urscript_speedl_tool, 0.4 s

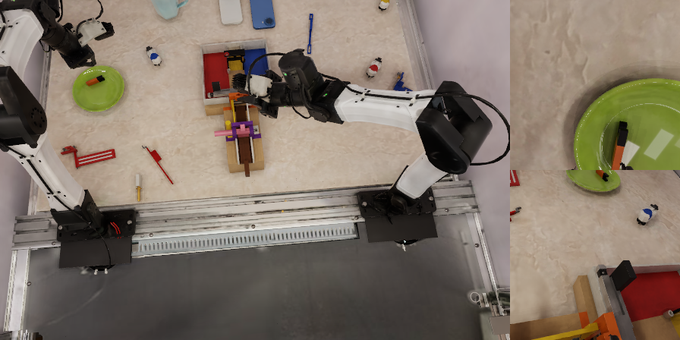R -34 767 416, -85 47 23, 14 -23 96, 17. L -463 819 559, 7 97 22, 56 15 -81, 29. Camera 912, 0 96 28, 100 0 0

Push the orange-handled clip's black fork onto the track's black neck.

speedl(in_tool([0.000, 0.000, 0.000, 0.00, 0.00, 0.00]), a=5) # right
rq_move(210) # right
speedl(in_tool([-0.041, -0.008, -0.030, -0.10, 0.04, 0.13]), a=5) # left
rq_move(175) # left
